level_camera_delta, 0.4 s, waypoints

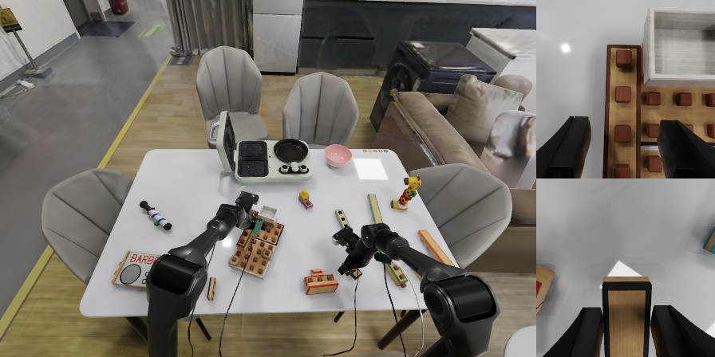R 298 823 385, -3 100 4, 83 0 55, 30. L -48 789 532, 19 86 47, 93 0 -37, 43. Camera 875, 2 73 69, 100 -2 0

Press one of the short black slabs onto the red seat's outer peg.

R450480505501537501487 L500500501500500500501
